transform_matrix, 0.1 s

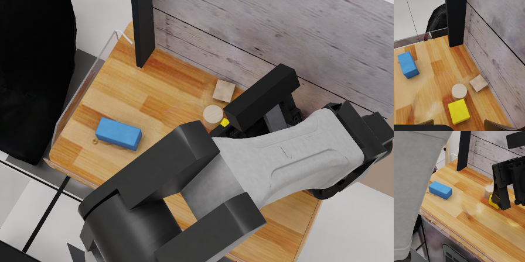R 321 -73 59, 33 74 -58, 92 -40 0, 74. Camera 56 -129 791, 31 16 -94, 44 -90 0
matrix: 0.231 0.917 0.326 0.321 0.535 -0.400 0.744 -0.073 0.813 0.002 -0.583 0.059; gripper: 0.074

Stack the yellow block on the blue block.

matrix: 0.250 0.915 0.318 0.320 0.524 -0.404 0.750 -0.070 0.814 -0.021 -0.580 0.056
